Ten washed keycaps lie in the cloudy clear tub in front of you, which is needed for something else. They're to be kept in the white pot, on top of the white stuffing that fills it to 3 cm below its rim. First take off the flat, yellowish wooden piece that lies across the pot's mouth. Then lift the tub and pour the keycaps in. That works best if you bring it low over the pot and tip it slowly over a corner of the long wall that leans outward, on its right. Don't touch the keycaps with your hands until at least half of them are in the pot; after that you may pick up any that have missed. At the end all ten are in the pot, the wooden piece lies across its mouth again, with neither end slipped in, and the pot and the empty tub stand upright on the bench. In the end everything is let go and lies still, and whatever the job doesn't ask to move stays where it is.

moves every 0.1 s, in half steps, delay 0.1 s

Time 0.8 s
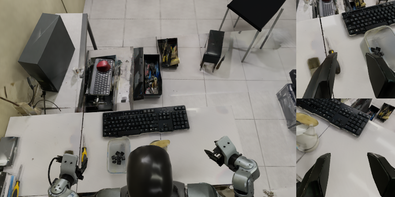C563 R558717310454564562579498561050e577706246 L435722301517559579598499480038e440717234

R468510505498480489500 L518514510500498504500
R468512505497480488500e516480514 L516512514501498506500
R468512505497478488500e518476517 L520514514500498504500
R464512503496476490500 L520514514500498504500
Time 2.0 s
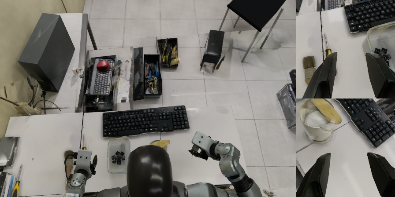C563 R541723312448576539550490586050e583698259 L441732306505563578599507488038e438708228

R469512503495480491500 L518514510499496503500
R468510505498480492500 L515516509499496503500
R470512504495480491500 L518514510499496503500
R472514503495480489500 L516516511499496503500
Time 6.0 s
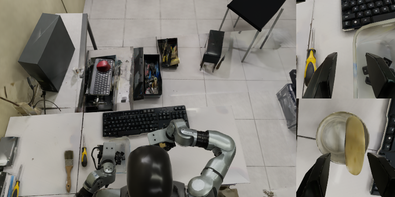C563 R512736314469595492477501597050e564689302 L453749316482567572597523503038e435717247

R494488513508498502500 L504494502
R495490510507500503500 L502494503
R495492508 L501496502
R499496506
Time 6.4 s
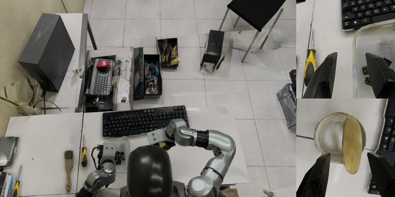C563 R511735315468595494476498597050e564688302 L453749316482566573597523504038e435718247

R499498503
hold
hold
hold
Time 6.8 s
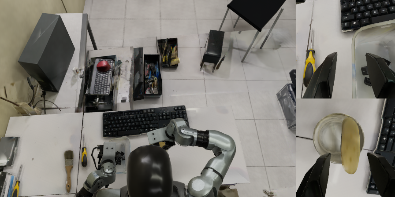C563 R511735315468595494476498597050e564688302 L453749316483566573597522503038e435718247

R500506500 L500508500500498500500
R498512501 L498514501
R498516501 L497520499
R500518500 L496522498498498501500
R502518499 L497520499
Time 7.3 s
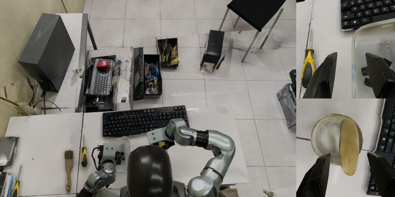C563 R511736316468594495477497597050e563689302 L453751316482566573597522504038e435718246

R501516497 L497518499
R499516498 L499518498498498501500
R501514497 L499516498
R501514497 L499514498
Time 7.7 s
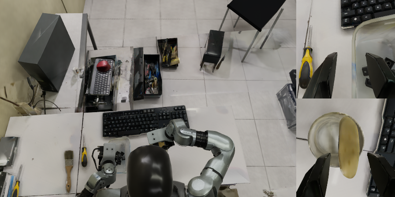C563 R511738316468594495477497597050e563690302 L453753316481566573597522505038e436718246

R501512497 L497512499
R501512497 L499512498
R501512497 L499512498500498500500
R501510497 L501512497
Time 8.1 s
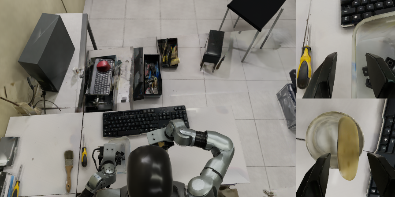C563 R511740316468594495477497597050e563691302 L452755316481566573597522505038e436718245

R500510496 L499512498
R500510496 L500512500e496496505
R500512496 L499512498e494496506
R501512497 L499512498
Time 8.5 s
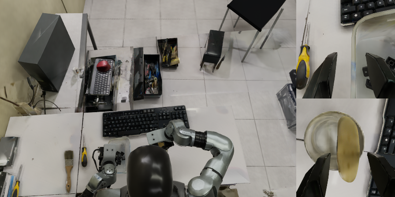C563 R511740316468594495477497597050e563691302 L452756316481566573597522506038e436718245

R501512497 L501512497
R502512496 L499512498
R500512496 L499512498498498501500
R500508496 L501510497
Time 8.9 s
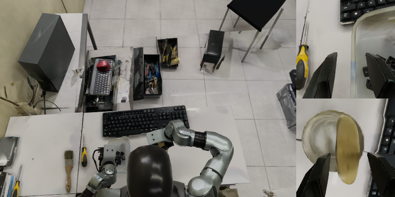C563 R511742316468594495477497597050e563692302 L452757316481566573597522506038e436718245

R502506496 L502506499
R502506496
R502506496
R502506496
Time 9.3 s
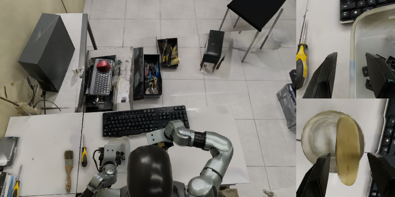C563 R510742316468594495477497597050e563692302 L452758316480566572597522507038e436718245

R501504494
R501502497
hold
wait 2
R500500500500498500460 L500500500500500500462
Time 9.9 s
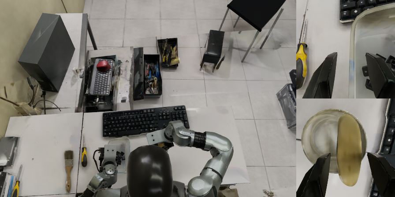C563 R511743316468595494477498597050e563692302 L452758316480566572597522507038e437719245

R500500500500498500460 L500500500500500500462
R500500500500500500465 L500500500500500500477
R501498502500500500470
R501498502499500498470
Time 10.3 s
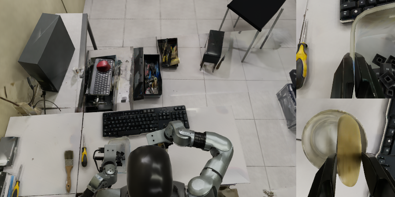C563 R511743316468594494476498597032e563692302 L452758316480566572597522507002e437719245

R500500500500500500470
hold
hold
hold
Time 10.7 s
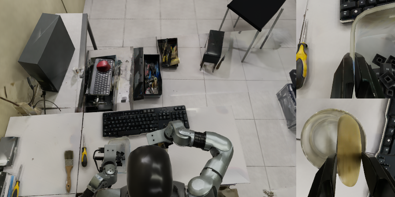C563 R511743316468595494476498597032e563692302 L452758316480566572597522507002e437719245

R502488499 L500500500
R503476501 L500498500
R503476501
R503476498500504504490 L500492500
R510474496500506507490 L500484500
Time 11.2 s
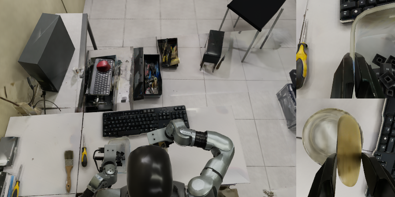C563 R511740317468595496476496597032e564691301 L452758316480566572597522507002e436719245

R512468497499508510490 L498478501
R512468497500506512490 L500474504
R507474496499504510490 L500476504
R509478495499504510490 L502472508504506500499
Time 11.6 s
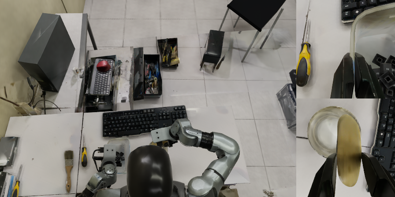C563 R514735317464593498481494598032e567689299 L452756315479567571597523506002e436718246

R510480494499504510490 L503466512506512501499
R517480497500508512490 L504460514504516502499
R514480496501506513490 L507460515504516500499
R508484498500504512490 L505468511503512498499
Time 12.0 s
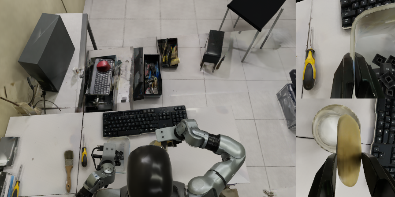C563 R517732316459591499485494599032e572688295 L452752317483566573597525500002e433715247

R509480499502504511490 L505474511504514500499
R513478499501506513490 L504476514504518500499
R521474499501510513490 L503474517504522502499e474464511
R511478498501506513490 L502478515506518501499e478468511
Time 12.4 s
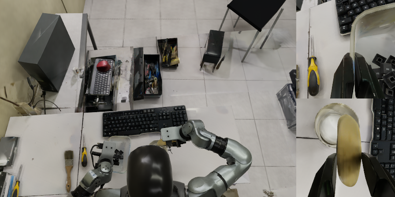C563 R521730316454589502490493599032e576687291 L453748318490566574596526490002e430712248

R511476498501506513490 L506476517504518500499
R515476498502508515490 L507474519506518499499
R521472499502510515490 L504470521507520503499
R510476501502506515490 L503476517507516500499
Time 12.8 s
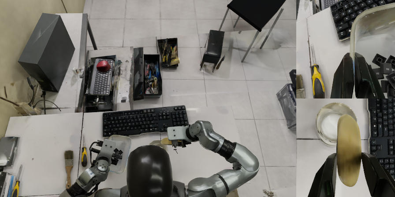C563 R525726316448586505497492600032e580685285 L454745319499566575594527477002e427706250

R510474501502506515490 L502476518507516500499
R514476501502508515490 L501472521508518502499
R513480502502506511490 L498474520508514502499
R500484504502502508490e504504491 L497482514507506500499
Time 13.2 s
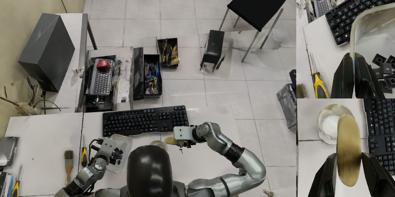C563 R527724315444582508500491600032e582682280 L455743321506566575591527468002e425703251

R495490503e500508500 L497488511
R499496503 L496488512506498501499
R504500502 L495488510
R504500502 L495490508
